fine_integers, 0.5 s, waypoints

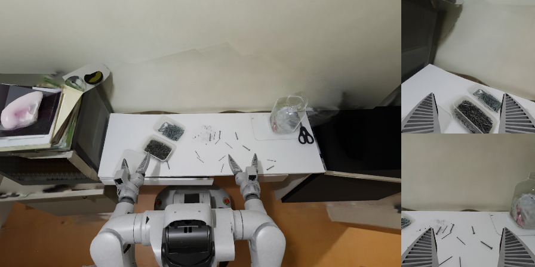R 361 -256 196, 94 0 -34, 0 -100 1, 119. L 364 260 203, 94 0 -33, 10 -95 30, 119. Camera -104 -21 1258, 49 -3 -87, -3 -100 1
36107,-25641,19563,25708,85,17964,11897,36379,25959,20345,23914,3893,16897,11887

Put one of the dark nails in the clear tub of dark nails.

38171,-25384,17746,26164,1768,18100,10963,36379,25959,20345,23914,3893,16897,11887
